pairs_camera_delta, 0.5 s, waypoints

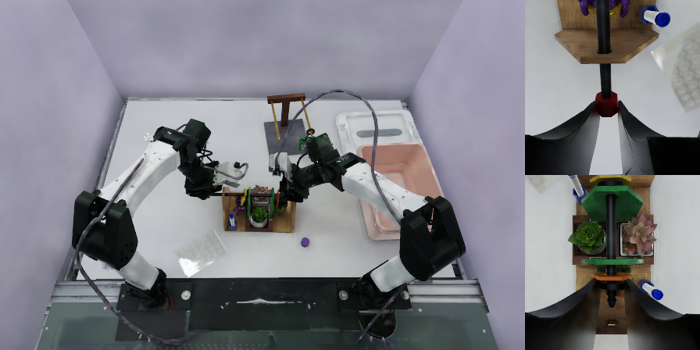R 55 54 928, -78 30 55, 4 -86 52, 26. L -166 53 930, 35 50 79, -2 85 -53, 22. Camera 948, 0 -52 -86

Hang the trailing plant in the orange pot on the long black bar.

R: position x=+0 y=+0 z=+0 rotation rx=+0.1 ry=+0.0 rz=+0.0 grip=-26 | L: position x=+19 y=-4 z=+0 rotation rx=+0.4 ry=+0.3 rz=+0.2 grip=-22
